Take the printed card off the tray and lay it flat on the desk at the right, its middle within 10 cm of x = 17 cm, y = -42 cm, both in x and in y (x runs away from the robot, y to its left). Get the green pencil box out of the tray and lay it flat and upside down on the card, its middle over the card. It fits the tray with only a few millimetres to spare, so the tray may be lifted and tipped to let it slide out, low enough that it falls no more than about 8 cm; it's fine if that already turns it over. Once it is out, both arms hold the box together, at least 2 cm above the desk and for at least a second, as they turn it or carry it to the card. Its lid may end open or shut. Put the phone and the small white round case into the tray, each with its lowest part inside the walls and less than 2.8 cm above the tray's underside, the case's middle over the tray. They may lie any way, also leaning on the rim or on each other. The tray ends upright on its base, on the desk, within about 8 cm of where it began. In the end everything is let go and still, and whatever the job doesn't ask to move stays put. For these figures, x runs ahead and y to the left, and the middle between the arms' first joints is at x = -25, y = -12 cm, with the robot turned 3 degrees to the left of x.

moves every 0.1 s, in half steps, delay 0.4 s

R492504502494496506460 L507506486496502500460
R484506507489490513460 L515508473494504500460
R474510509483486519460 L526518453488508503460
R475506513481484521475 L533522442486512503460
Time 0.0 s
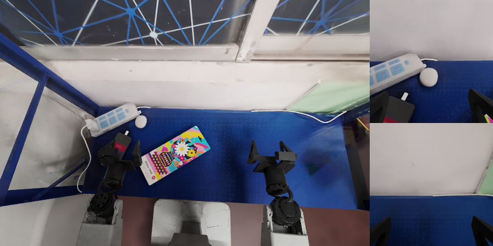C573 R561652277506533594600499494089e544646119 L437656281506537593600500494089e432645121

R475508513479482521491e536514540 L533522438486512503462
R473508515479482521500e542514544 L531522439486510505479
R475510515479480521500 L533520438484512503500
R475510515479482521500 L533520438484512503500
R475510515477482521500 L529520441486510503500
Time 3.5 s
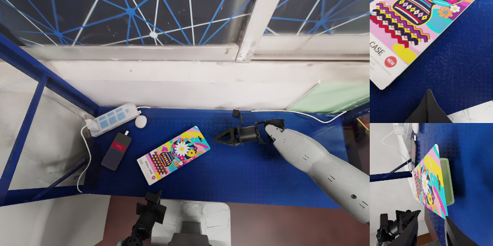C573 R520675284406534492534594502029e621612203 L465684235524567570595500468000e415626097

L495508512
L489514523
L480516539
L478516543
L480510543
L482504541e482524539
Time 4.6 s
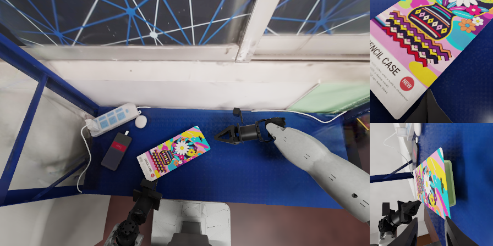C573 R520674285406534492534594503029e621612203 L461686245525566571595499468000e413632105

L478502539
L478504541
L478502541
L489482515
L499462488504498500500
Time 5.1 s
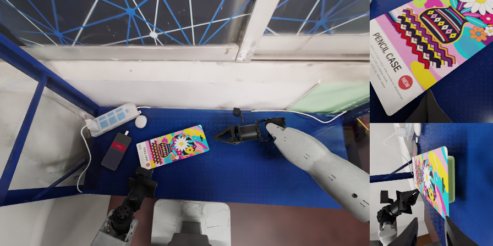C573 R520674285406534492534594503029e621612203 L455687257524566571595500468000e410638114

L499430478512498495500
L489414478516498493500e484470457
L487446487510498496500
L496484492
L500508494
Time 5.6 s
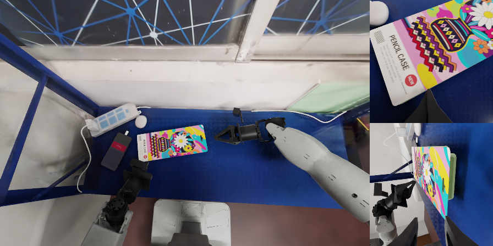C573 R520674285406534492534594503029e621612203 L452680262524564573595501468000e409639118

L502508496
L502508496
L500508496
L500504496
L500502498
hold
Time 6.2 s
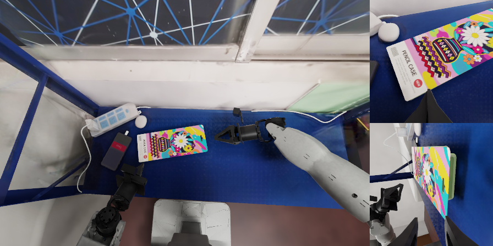C573 R520674285406534492534594503029e621612203 L450670260525558577595500469000e407636113

R490514504500498500500 L494494502502498500540
R482530509500496500500 L486488505504498498540
R469550515500492500500 L476480509508498498540
R459556518500488500500e451506564 L469474513510496498540
R449538512502492500500e461498558 L469470513510496498540
R443512515 L473468513510498498531
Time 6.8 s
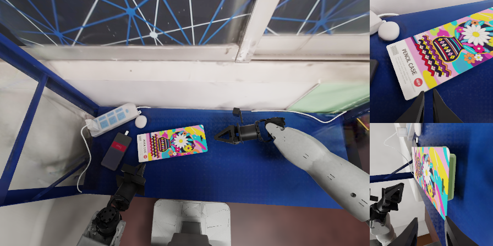C573 R519675285406534492534594503029e619613204 L450671260525559577595500470020e407636113

R451496514 L471468513510498498515
R464504506 L471470513510498498505
R482516499e493484526 L469470513510498498500
R496522500e499476530 L471470513510498498500
R508514508 L470470511510498498500
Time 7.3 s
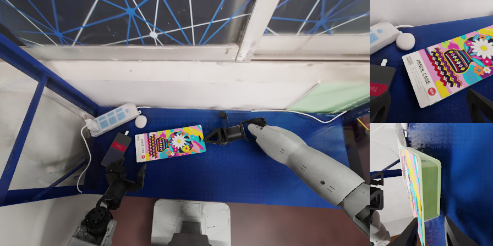C573 R508686286407534486533594504029e611615213 L442665263523552582596500473087e406635112

R517512515504500494500 L476472511508498498500
R514512509 L482480507506498498500
R516508503e509478516 L494488504
R520508499e511474516 L498494502
R526508505502498492500
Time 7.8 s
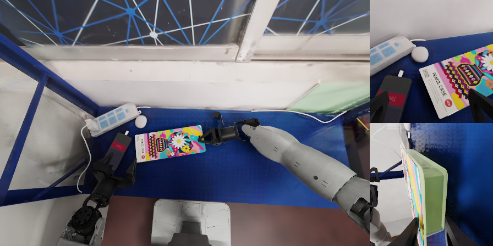C573 R504687285406531485531595504030e609614218 L435659267522545586597500476089e405634112

R522510507504500492500 L500496500
R520506503
R518508501
R520508501
R520508501
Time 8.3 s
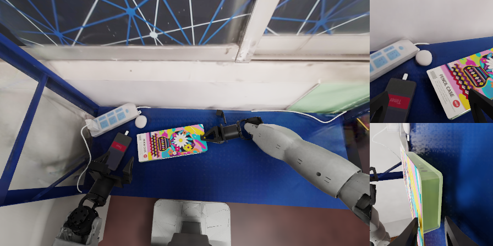C573 R507687287406532486531595504030e610610220 L433657268521543588597500477089e405634112

R516508501
R512508499
R508510498
R506510498
R506508498
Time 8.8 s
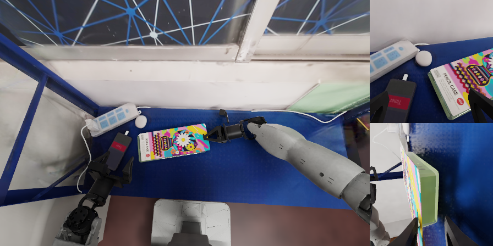C573 R510687288406532487531595505030e611610220 L433656268521543588597500476089e405634112

R508508500
R506508498
R506508498
R504506500
R502506500
R502504500
R502504500
R502504500
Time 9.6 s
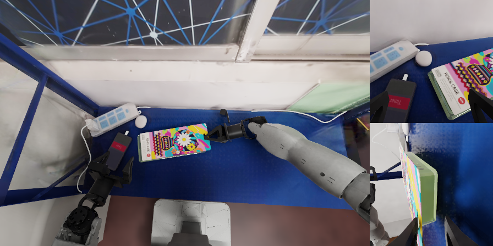C573 R511687288406532487532595505030e612609220 L433656268521543588597500476089e405634112

R502504500
R502504498
R506492500
R510484500
R526476503
R536470506
R541464510
R535460512498500506500
R525460513498500508500
R510466510500502510500
R488452507500508508500
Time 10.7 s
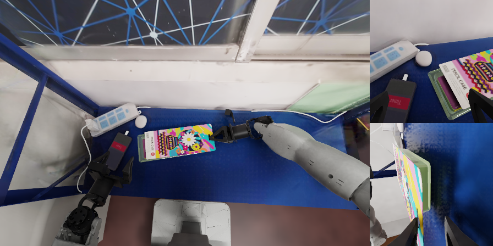C573 R518687287408537486536593505030e615607218 L433656268521543588597500476089e405634112

R472434505500514508500e527476487
R472438503501510512500e520480493
R486458509500504510500
R492476510500502508500
R488478507500502508500
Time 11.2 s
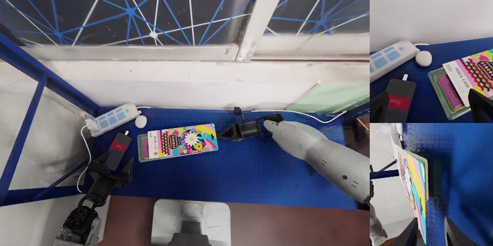C573 R524683288408538489538592503030e619603217 L433656268521543588597500476089e405634112

R486478505500502508500
R486476505498500508500
R488484503498500506500
R492488502
R498494502
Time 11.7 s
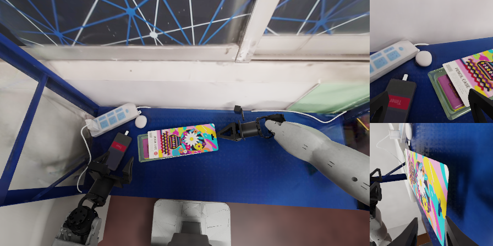C573 R523679289407537492537593503030e621601215 L433656268521543588597500476089e405634112

R498496500
hold
hold
R518498499
R540498498
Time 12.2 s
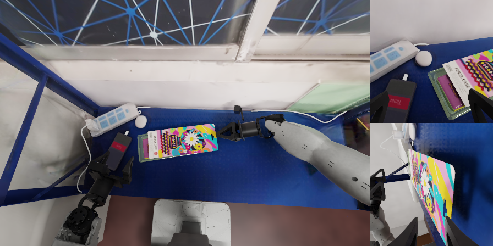C573 R522678289407535492535594502030e622601215 L433656268521543588597500476089e405634112

R536528498
R526554499
R510548498
R475528487
R461512490
R464508494
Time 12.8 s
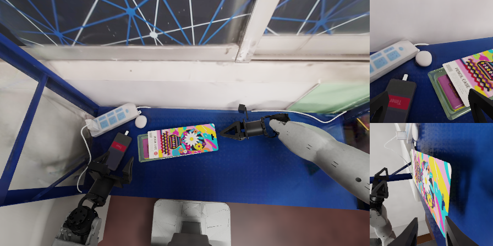C573 R526677290406533492533595503030e623600215 L433656268521543588597500476089e405634112

R476506497
R482504499
R484506497
R484504497
R484504497
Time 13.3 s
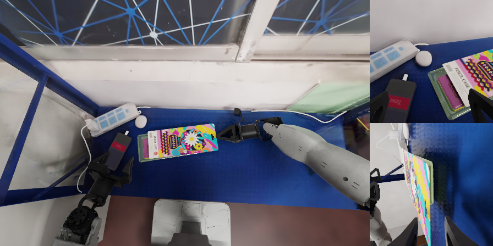C573 R523684288406534492534594502030e619603216 L433656268521543588597500476089e405634112

R482502497
R482502497
R486502497
R494504498
R498504498
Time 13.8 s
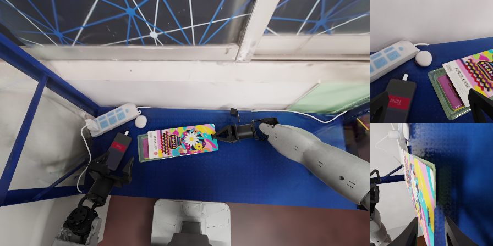C573 R519684288406534492534594502030e618605217 L433656268521543588597500476089e405634112

R500504498
hold
R500504498
hold
hold
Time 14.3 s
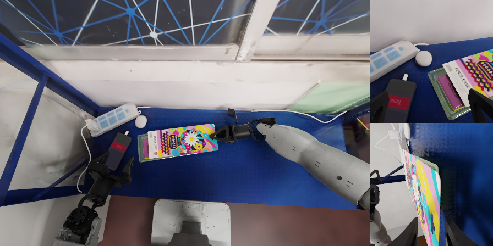C573 R517684288406534492534594502029e617605217 L433656268521543588597500476089e405634112

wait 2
R500498502500500500471
R500496500500500500471
R508484502500500508486
R520478501501498514493
R536470500499498524495
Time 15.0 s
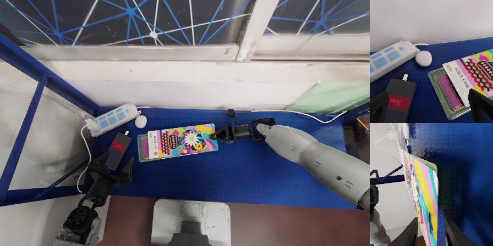C573 R517684288406534492534594502022e617605217 L433656268521543588597500476089e405634112

R550466502497500528500
R565478487497508522500
R569482473497514518500
R563488469497514514500
R562498465498518506499
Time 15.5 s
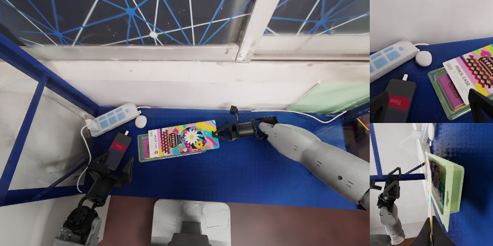C573 R518675289402517491517599503002e618605216 L433656268521543588597500476089e405634112

R562500461500520502499
R562500453498522500499
R547506468498514498499
R549506468498514498499
R550502464500518500499
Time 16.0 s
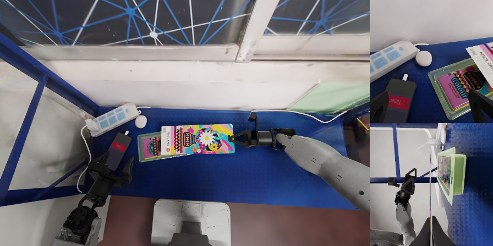C573 R533672283400504503504600500002e627602206 L433656268521543588597500476089e405634112

R558496455500520502499
R547504466498512500499
R551506466498514498499
R550502464500520500499
R558498455500522502499e527474435
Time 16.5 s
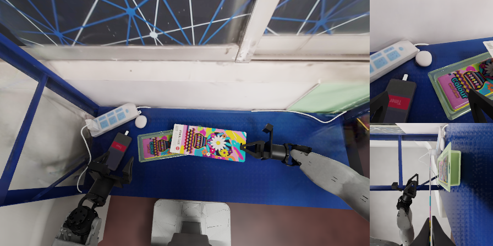C573 R544671275402504519504600500002e635597193 L433656268521543588597500476089e405634112

R547504466498512500499e518486453
R550508462498514500499
R554504456498520500499
R560498453500522500499
R545502466500512500499
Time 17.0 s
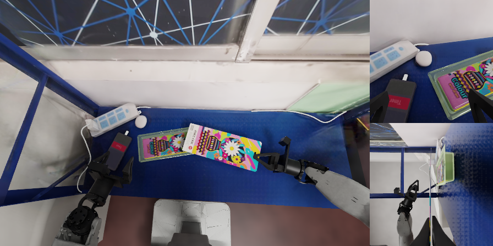C573 R557673266406505533505600498002e642591181 L433656268521543588597500476089e405634112

R547504468498514500499
R550502464498518500499
R558500453500520502499
R544504464500514498499
R544506464498514498499e508480466
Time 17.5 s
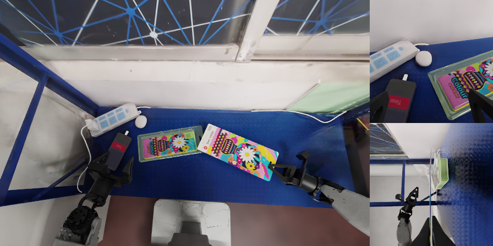C573 R569673258412505547505600498002e646585171 L433656268521543588597500476089e405634112

R550500462500518500499e508478464
R564500451500524502499e508470462
R552508450496516500499
R552520448492514496499
R547510468498516498499
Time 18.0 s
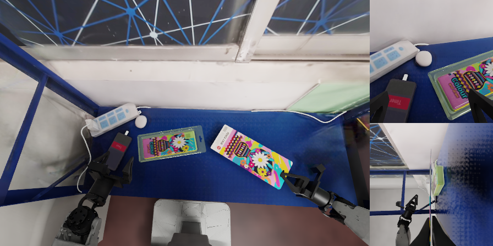C573 R579673251419505558505600498002e648579165 L433656268521543588597500476089e405634112

R541504476500514498499
R535508472498510498499
R523516479496506496499
R512522489494504494499
R508522496494502494499
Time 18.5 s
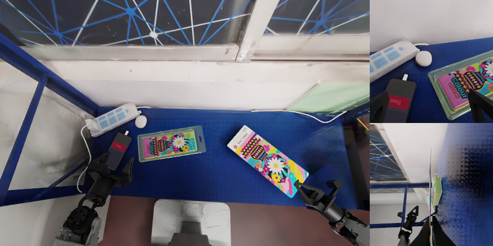C573 R591674242429506570504600496002e649574159 L433656268521543588597500476089e405634112

R504516498
R502516498496500496499
R502518498496500496499
R504514498496502496499
R504514498
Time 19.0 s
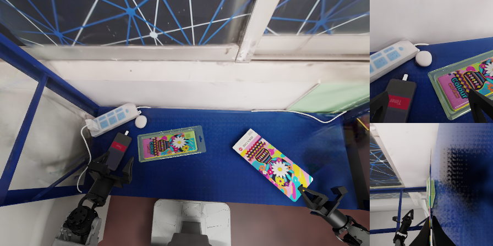C573 R595678239433511573507599492002e650573158 L433656268521543588597500476089e405634112

R502508498
R500504498e498504490
Re500502490
R500506492
R499510484
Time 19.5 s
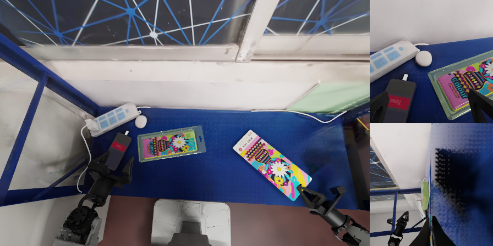C573 R596681239434515573510599489002e649574158 L433656268521543588597500476089e405634112

R499508488
hold
R500498506
hold
hold
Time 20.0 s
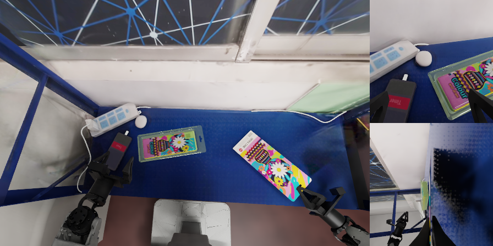C573 R596682238434516574510599488002e649575157 L433656268521543588597500476089e405634112

hold
hold
hold
hold
hold
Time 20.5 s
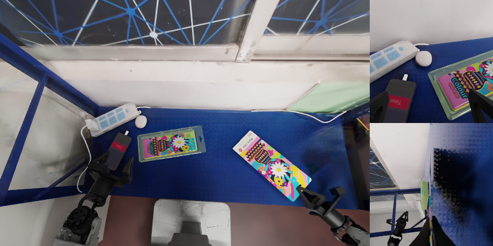C573 R596682238434515573510599488002e649575157 L433656268521543588597500476089e405634112

hold
R500506498493498486526
R500512498487496473526
R502508500486496467519
R508504506488496464500
R508504504488494464500
R506504498486492467500
R519502483486490467500
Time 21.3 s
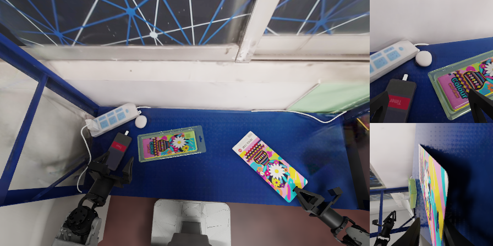C573 R595686237435530570523595481025e650572157 L433656268521543588597500476089e405634112

R531496475486490467500
R539490466491494476500
R540484464497498488500
R523462479500506510500
R508444490503512528500
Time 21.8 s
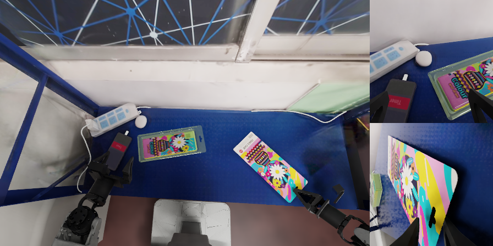C573 R597689235443555561550582473026e651563156 L433656268521543588597500476089e405634112

R475456513503502524500
R453478532501490512500
R436488541499484512500
R428486551503482512500
R434494547500482508500
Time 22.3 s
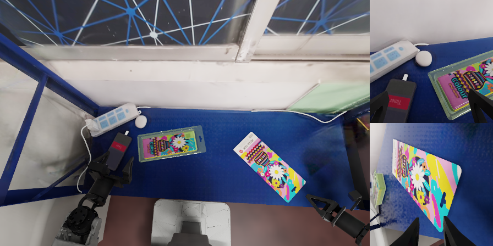C573 R603681230444557560550581470026e652553154 L433656268521543588597500476089e405634112

R436498543500482506500
R457498530502490504500
R457496532500490504500
R450498538498486504500
R440498545500482506500
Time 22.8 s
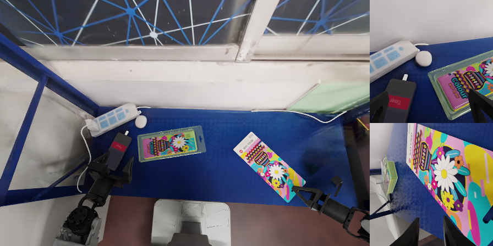C573 R588679239431552550547585476026e652560157 L433656268521543588597500476089e405634112

R452492538504488506500
R453494532502488504500
R452496536500486504500
R442500545500484506500
R452496536500488506500e485552515
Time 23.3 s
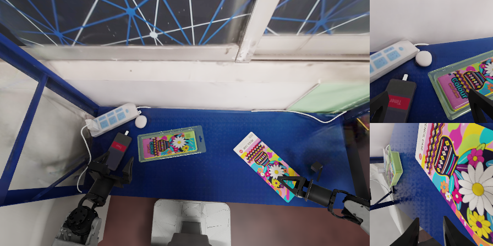C573 R576678248423549541546587482026e650570161 L433656268521543588597500476089e405634112

R452492536500488506500e483552515
R449502528498484504500
R441514529496482504500
R449504522498488506500
R447492534502490506500
